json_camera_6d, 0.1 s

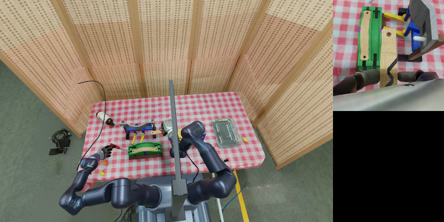R -23 141 1201, -54 46 71, -9 -87 49, 25, tips -10 93 117, -27 114 147, -30 76 98, -43 78 82, -58 81 72. L -371 252 1254, 71 -44 55, -54 16 82, 19, tips -3 93 114, 16 110 146, 17 78 90, 32 83 76, 51 85 69. Camera 1282, -2 -56 -83
{"right": {"position": [-0.023, 0.141, 1.201], "rotation": [-0.839, -0.199, -0.507, -0.090, -0.867, 0.490], "gripper": 0.025, "thumb": [-0.010, 0.093, 0.117], "index": [-0.027, 0.114, 0.147], "middle": [-0.030, 0.076, 0.098], "ring": [-0.043, 0.078, 0.082], "little": [-0.058, 0.081, 0.072]}, "left": {"position": [-0.371, 0.252, 1.254], "rotation": [0.451, 0.884, 0.123, -0.544, 0.163, 0.823], "gripper": 0.019, "thumb": [-0.003, 0.093, 0.114], "index": [0.016, 0.110, 0.146], "middle": [0.017, 0.078, 0.090], "ring": [0.032, 0.083, 0.076], "little": [0.051, 0.085, 0.069]}}

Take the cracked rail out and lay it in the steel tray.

{"right": {"position": [0.012, 0.125, 1.203], "rotation": [-0.845, -0.203, -0.494, -0.068, -0.877, 0.476], "gripper": 0.000, "thumb": [-0.010, 0.093, 0.117], "index": [-0.027, 0.114, 0.147], "middle": [-0.030, 0.076, 0.098], "ring": [-0.043, 0.078, 0.082], "little": [-0.058, 0.081, 0.072]}, "left": {"position": [-0.366, 0.254, 1.254], "rotation": [0.345, 0.929, 0.134, -0.559, 0.088, 0.825], "gripper": 0.000, "thumb": [-0.003, 0.092, 0.115], "index": [0.016, 0.109, 0.145], "middle": [0.017, 0.078, 0.090], "ring": [0.032, 0.083, 0.076], "little": [0.051, 0.085, 0.069]}}
